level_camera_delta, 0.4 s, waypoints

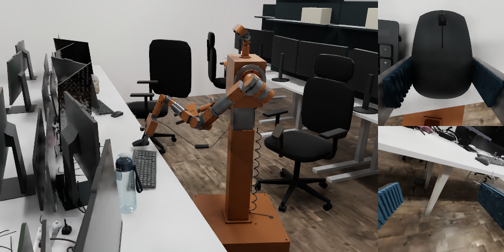R -88 809 2364, -93 36 -5, -17 -31 93, 88. L -276 816 1968, -40 91 -9, -19 2 98, 60. Base. Camera 867, 0 34 94, 100 0 0

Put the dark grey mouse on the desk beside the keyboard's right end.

R500500500500500500500 L498507505500500500479 B500500500
